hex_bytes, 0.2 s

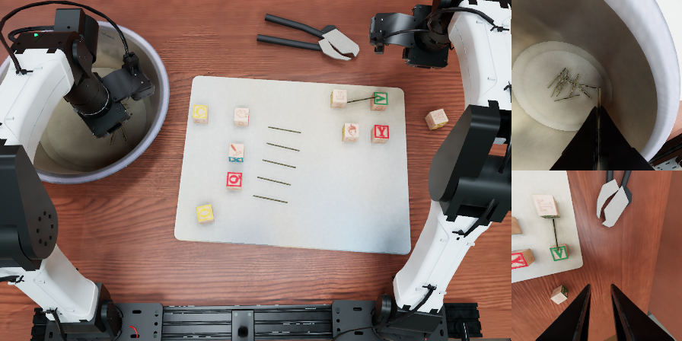R 306 722 475, 4 95 32, 11 -32 94, 25. L -257 756 337, 5 100 3, 62 -1 -79, 3. Camera 856, 1 95 31, 100 -1 0

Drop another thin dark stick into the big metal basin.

800800800800800800BBB7D879B8768067F67B9FFF
